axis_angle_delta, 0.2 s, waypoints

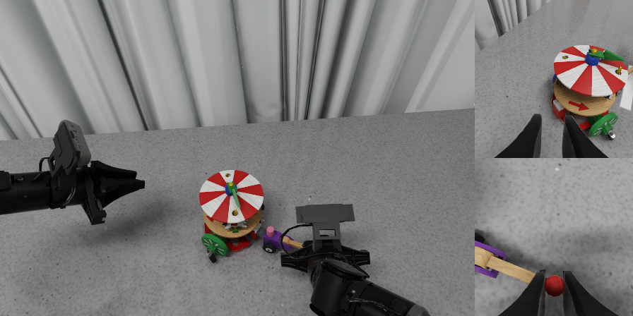R 280 -211 60, 61 -15 -78, -12 -99 10, 12. L 374 116 193, 37 -83 -43, -91 -41 0, 14. Camera 2 -30 654, 66 -7 -75, -10 -99 0

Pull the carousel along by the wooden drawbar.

right position: -1.1 -3.6 -0.6; rotation: 0.14 0.14 0.98 3.6; gripper: 0.0
left position: 0.0 0.0 0.0; gripper: 1.4
